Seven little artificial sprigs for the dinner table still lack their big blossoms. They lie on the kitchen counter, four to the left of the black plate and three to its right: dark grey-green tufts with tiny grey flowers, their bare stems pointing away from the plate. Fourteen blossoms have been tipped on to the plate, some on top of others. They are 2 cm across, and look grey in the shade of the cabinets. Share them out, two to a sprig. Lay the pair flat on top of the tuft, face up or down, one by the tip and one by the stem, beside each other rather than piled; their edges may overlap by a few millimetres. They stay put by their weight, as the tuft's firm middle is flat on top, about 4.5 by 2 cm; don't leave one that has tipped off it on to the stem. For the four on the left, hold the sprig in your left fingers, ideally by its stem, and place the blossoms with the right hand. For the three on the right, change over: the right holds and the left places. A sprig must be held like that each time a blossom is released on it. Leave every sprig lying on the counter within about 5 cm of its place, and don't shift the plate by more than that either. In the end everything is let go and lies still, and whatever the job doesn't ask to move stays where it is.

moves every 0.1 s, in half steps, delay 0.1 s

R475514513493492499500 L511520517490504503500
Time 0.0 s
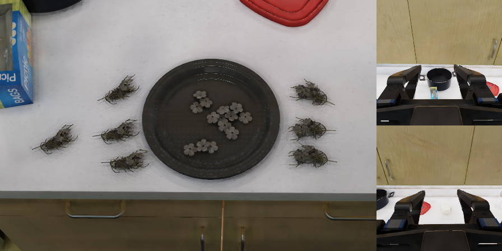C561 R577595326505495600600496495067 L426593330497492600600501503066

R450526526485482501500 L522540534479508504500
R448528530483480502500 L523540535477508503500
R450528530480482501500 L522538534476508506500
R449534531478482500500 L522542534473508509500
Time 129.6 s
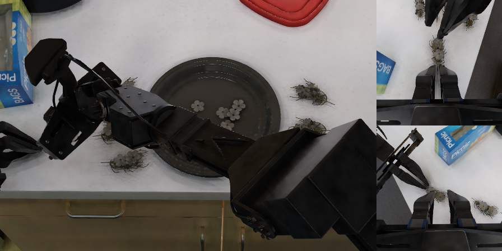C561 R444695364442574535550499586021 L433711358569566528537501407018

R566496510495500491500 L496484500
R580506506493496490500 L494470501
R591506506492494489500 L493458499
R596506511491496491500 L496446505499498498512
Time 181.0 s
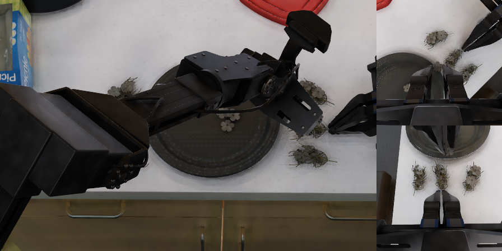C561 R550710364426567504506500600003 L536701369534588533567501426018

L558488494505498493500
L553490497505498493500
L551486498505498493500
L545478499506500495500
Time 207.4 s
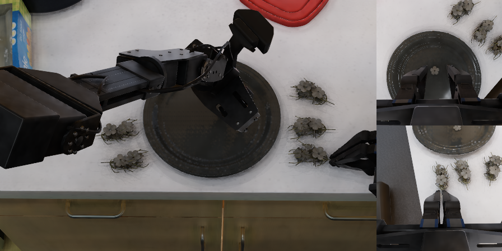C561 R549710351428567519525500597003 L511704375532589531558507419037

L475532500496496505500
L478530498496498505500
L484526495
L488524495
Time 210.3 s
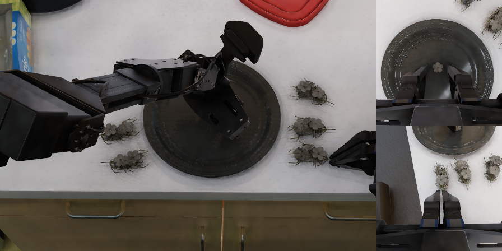C561 R549710351428567519525500597003 L508711375530591530559507420037

L499504498
L499504498
L500504496
L500504496
L498504496
L497504499
hold
L499502498500500500475
L499504498500500500475
L500504496498500501485
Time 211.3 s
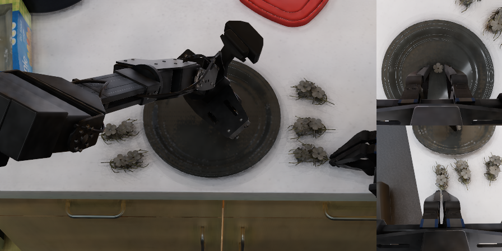C561 R549710351428567519525500597003 L508711376530590531559507420018

L501504493497500499494
L502502495498500501494
L501502493498500501494
L508472507504500498504
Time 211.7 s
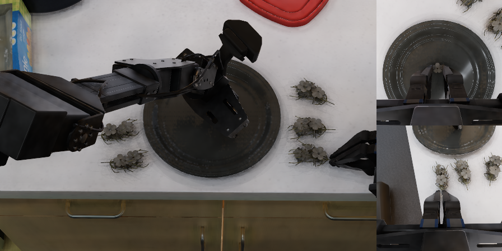C561 R549710351428567519525500597003 L508711376530590531559507420018

L516444521508500494500
L538432503507502492500
L559422487507504492500
L562428481505504493500
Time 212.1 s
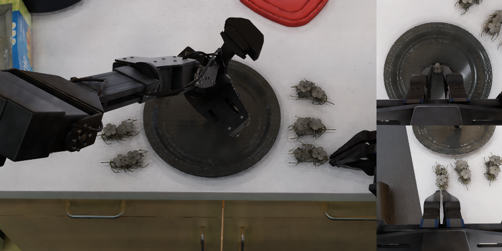C561 R549710351428567519525500597003 L511708374532590530559507419018

L569440473503504494500
L569450468501504493500
L574452464503504492500
L554456478503504494500
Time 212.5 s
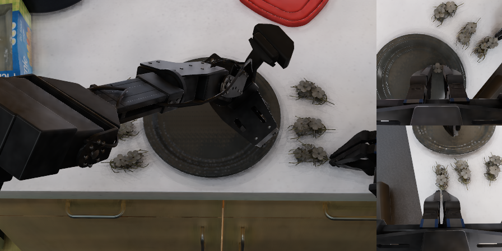C561 R549710351428567519525500597003 L521705366534590527557504418018

L559456478503504494500
L562462476502502495500
L567460476503502492500
L562462481505504493500
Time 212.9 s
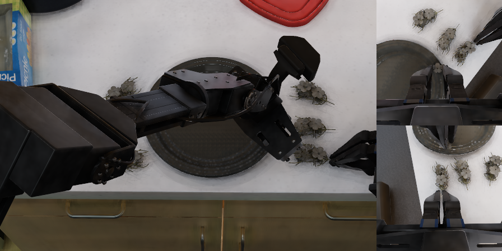C561 R549710351428567519525500597003 L530704360535590525555502417018

L552472484503504494500
L543476491503502494500
L537484492
L531488495503500496500
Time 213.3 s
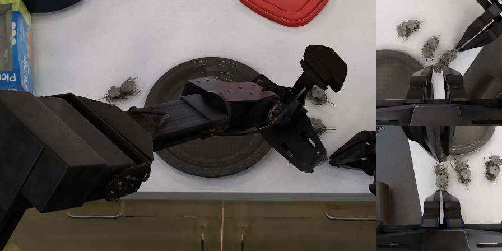C561 R549710351428567519525500597003 L536703356537590524553501415018

L530490493
L521488498
L514492502503502496500
L508494507
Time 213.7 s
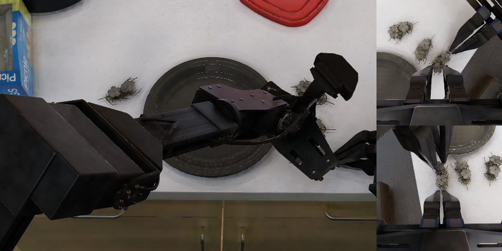C561 R549710351428567519525500597003 L539704353537590524552501415018

L506498508501500497500
L504500507
L505496506
L507488510
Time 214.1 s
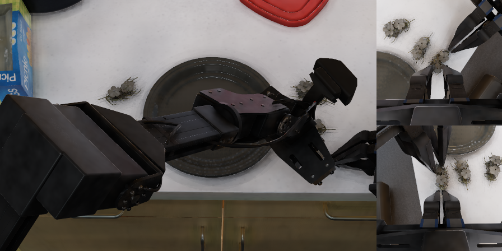C561 R549710351428567519525500597003 L539706353537590523552500415018

L506488511
L507488510
L507488510
L507488510
L505488509
L504490507
